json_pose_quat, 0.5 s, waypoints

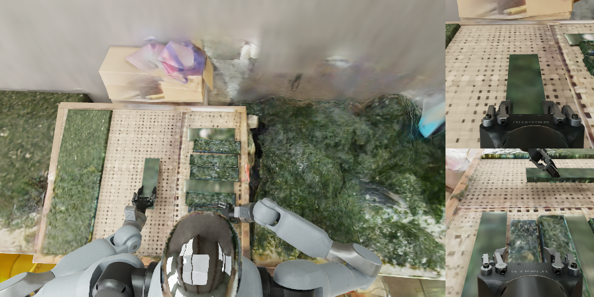R 344 21 95, 19 75 -64, 95 1 30, 63. L 451 308 122, 92 -2 -38, -1 -100 2, 53. Camera -104 -26 1269, 57 0 -82, 4 -100 2
{"right": {"position": [0.344, 0.021, 0.095], "rotation": [0.188, -0.591, -0.685, -0.383], "gripper": 0.063}, "left": {"position": [0.451, 0.308, 0.122], "rotation": [0.012, 0.832, 0.001, 0.555], "gripper": 0.053}}

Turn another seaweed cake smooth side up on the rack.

{"right": {"position": [0.347, 0.024, 0.090], "rotation": [0.187, -0.590, -0.685, -0.384]}, "left": {"position": [0.454, 0.311, 0.117], "rotation": [0.012, 0.830, 0.002, 0.557], "gripper": 0.036}}
